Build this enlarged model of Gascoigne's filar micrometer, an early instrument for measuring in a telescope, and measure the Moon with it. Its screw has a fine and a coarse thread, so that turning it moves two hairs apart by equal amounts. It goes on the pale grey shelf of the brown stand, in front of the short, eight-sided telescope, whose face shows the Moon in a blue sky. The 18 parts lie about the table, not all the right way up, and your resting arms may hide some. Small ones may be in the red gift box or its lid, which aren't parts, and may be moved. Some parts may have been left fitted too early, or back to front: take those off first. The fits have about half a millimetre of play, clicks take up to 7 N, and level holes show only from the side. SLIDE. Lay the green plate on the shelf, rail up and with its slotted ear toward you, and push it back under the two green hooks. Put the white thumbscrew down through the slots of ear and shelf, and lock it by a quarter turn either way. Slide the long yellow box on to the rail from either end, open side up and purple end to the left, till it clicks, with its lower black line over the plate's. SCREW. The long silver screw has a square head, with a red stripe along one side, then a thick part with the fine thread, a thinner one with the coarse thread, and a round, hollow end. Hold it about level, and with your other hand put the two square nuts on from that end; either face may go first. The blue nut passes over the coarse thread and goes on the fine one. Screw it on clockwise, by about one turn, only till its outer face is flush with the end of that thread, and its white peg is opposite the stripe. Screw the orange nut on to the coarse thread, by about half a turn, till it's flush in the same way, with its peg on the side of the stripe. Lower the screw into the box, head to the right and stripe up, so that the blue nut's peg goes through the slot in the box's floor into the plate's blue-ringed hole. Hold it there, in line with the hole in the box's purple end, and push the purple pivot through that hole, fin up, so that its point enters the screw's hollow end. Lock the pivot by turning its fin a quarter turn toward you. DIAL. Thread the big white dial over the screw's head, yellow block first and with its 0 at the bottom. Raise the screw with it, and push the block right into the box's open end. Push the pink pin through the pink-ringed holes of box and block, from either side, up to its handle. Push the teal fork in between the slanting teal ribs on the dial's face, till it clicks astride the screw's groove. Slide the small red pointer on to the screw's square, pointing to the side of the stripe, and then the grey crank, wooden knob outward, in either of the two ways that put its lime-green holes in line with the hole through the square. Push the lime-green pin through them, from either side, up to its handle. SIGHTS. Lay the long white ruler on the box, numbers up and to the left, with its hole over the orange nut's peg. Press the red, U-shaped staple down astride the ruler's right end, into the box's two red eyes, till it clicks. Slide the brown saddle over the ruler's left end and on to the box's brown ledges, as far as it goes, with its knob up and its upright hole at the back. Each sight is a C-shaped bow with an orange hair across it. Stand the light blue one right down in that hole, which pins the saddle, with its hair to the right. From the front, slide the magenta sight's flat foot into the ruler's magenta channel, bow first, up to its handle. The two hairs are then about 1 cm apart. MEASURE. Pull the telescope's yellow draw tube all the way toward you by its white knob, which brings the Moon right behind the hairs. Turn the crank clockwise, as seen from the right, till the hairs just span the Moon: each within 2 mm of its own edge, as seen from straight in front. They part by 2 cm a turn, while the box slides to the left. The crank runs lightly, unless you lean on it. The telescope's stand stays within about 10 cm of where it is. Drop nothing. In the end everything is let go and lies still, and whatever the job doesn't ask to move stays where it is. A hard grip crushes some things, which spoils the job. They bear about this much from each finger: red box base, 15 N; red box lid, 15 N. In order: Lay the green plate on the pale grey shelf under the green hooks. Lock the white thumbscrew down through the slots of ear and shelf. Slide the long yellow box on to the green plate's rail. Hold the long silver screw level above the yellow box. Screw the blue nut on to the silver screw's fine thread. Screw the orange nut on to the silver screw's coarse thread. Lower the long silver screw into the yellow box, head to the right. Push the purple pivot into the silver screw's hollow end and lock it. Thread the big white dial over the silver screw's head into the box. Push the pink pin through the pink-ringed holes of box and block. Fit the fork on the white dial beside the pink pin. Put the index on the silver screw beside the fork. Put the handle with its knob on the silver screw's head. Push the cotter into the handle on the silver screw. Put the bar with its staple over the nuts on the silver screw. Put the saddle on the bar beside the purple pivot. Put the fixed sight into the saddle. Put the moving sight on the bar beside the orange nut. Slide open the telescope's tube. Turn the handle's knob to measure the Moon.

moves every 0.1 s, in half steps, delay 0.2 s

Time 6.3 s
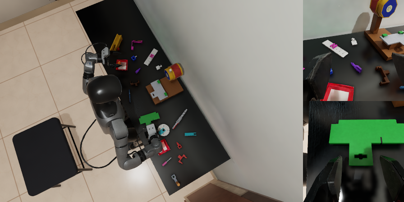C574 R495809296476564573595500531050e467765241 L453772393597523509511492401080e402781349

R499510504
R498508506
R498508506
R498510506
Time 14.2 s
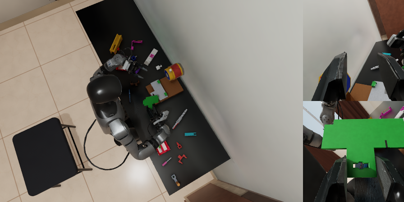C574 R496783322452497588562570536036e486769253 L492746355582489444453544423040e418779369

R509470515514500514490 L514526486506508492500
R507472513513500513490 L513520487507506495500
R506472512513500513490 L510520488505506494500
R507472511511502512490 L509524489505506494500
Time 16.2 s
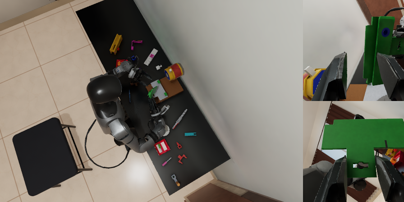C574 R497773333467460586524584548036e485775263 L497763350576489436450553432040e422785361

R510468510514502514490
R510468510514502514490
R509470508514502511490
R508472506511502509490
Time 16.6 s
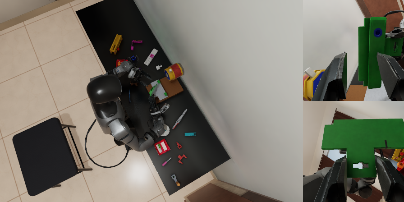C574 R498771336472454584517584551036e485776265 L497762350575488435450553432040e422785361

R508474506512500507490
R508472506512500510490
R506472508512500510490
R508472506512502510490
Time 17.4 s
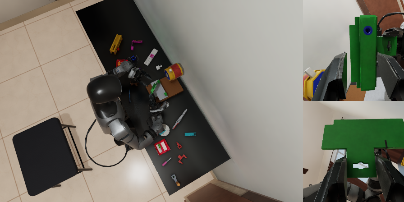C574 R498768338478448583509583555036e484778267 L497762350575488435450553432040e422785361

R506476505512502510490
R507478504511502506490e493508515
R507480501509502505490
R504482498507500501490
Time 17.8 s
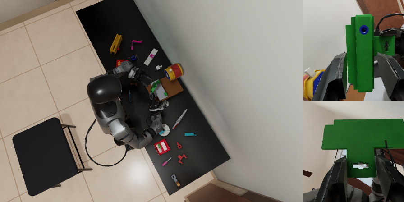C574 R499767339482445582505582557036e483778268 L497762350575488435450553432040e422785361

R503488500
R500484500507498498490
R500486500506498499490
R500490500
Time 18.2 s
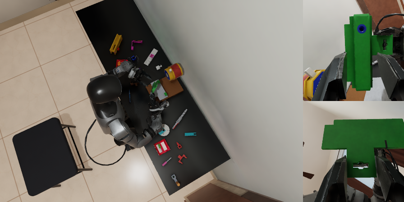C574 R499766339483444581504582558036e482779269 L497762350575488435450553432040e422785361

R500494500
R501494498
R501494498
R500496500
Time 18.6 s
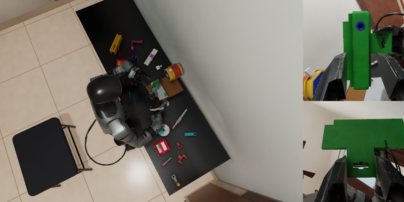C574 R499765339482443580504581559036e482779269 L497762350575488435450553432040e422785361

hold
hold
hold
L511498493500500497500
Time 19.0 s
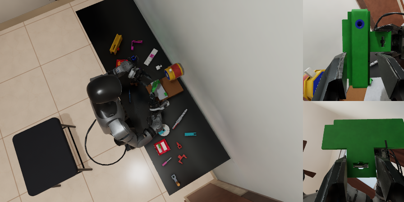C574 R499764339482442580504580559036e482779270 L497762350575488435450553432040e422785361

L516496487498498496500
L521500484
L517502485
L510502490
L509502492
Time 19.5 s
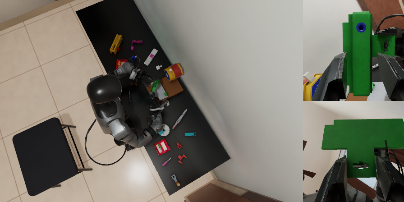C574 R499764339482442580504581559036e482779270 L499761348576486436451553431040e424785360

L509500492
L510500490
L509500492
L509500492
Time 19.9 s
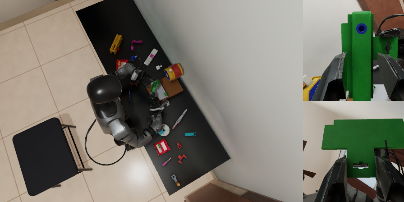C574 R499764339482442580504581559036e482779270 L501761346576486436451553431040e425786360

L509500492
L507500495
L503502497
hold
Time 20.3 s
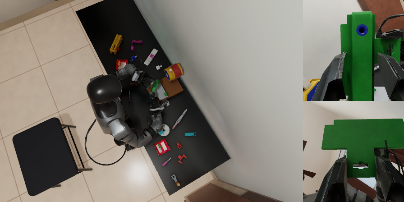C574 R499764339482442580504581559036e482779270 L503761345576486436451553431040e426786360

hold
L501502498500500500461
L501502498500500500461
L500500500500498500475
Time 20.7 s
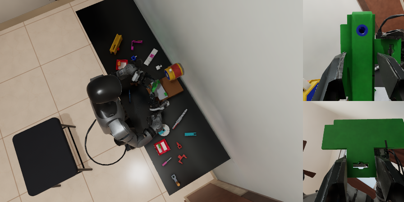C574 R499764339482442580504581559036e482779270 L503761345576486436451553431033e427786360

L500500500500498500475
L500500500498500499475
hold
hold
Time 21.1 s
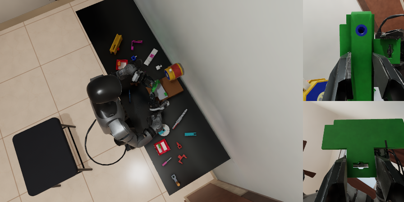C574 R499764339482442580504581559036e482779270 L503761345576486436451553431027e426786360

hold
hold
R500500500500500500514
R500500500500500500512
R500500500500500500510
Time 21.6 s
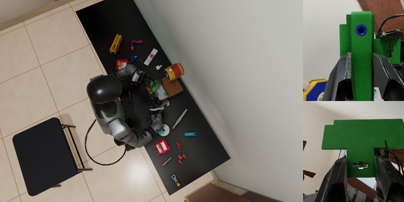C574 R499764339482442580504581559036e482779270 L503761345576486436452553431027e426786359

R502506501 L500496500
R502506501 L499496502
R502506501 L500496500
R500506500 L500496500
R500506500 L500496500
R499504502
R500504500
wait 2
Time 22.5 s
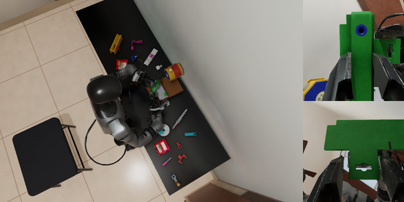C574 R499764339482441579504580560046e482779270 L503762345576486436451553431027e427786360

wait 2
R502508491 L500504500503500505490
R504514480 L502508501505500509490
R506520474 L502514501507500516490
R504520473 L502516501507500516490
R504520473498500499500 L502518501509500518490
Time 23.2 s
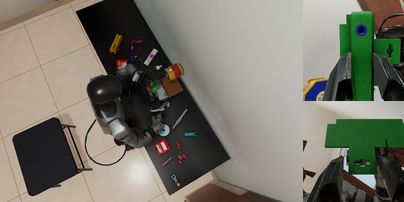C574 R500766337482442580504580559046e482779269 L503762345576489436450553431027e426786360

R505516475 L503516500509500515490
R502512478496510486500 L503526500514500524490
R498510480492518472500 L503536500518502532490
R497506482489522463500 L503544503521502540490
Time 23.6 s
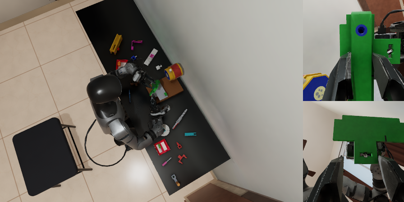C574 R501769333482443580505581558046e482778266 L503764345576498436445551434027e426784363

R497500485489524457500 L503544503521502543490
R497500485489524457500 L503546505523500545490
R498500483489526457500 L503546505522498546490
R498500483489526457500 L504548508520498545490
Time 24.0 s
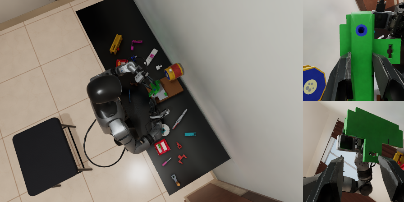C574 R500771329482454587531581549046e478777259 L504770345572526435432545442027e429780370

R498500483489526457500 L502548510520498545490
R498500483489524457500 L501550511523498545490
R500500484487524459500 L501550514523496545490
R500502484487524459500 L502550517523494545490
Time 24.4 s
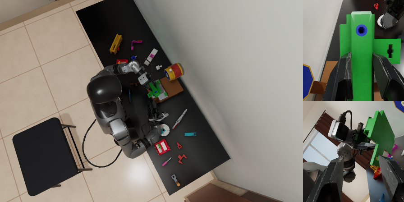C574 R499772326486464592553576538046e473777254 L504775344562547437422535448027e435775376

R498502483489526457500 L502550517522494546490
R498502483487526456500 L502548520523494545490
R498500483487526456500 L502548520523494545490
R498500483487524456500e458498491 L502546523523494545490
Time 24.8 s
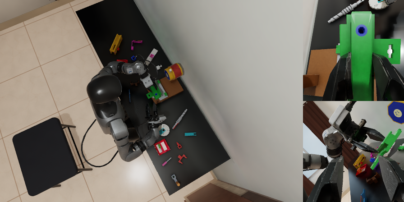C574 R498773323492474596573564523046e467775250 L504782344547568444414522454027e443769379

R500500482489524457500e455498495 L504544521523492545490
R501500486489520466500 L508540519518492532490
R500500490492516475500 L512536520512492520490
R501500493494512482500 L516528521508492512490
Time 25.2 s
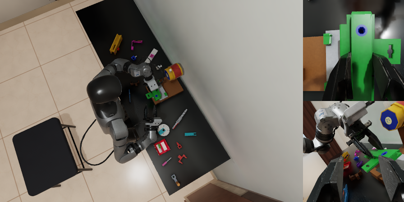C574 R498774320500483599589546508046e460775248 L504789344528584453410506457027e452762380

R499500494497510485500 L523518519508494506490e514484499
R499500494496508486500 L523514519507494504490e513482500
R499500494497508487500 L517514517505494504490
R499500494498506490500 L513510513502494504490
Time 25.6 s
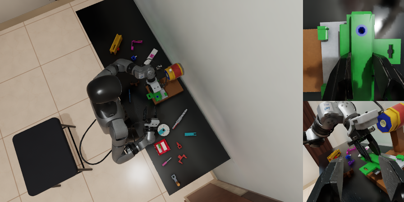C574 R498774319505486599593536500046e457774248 L506794346521588458410501457027e455761379

R499502492495510483500 L513500513502494501490
R497502487492514478500 L511494512501494498490
R497502487492516475500 L510492513501494498490
R498500490492516475500 L510492513501494498490
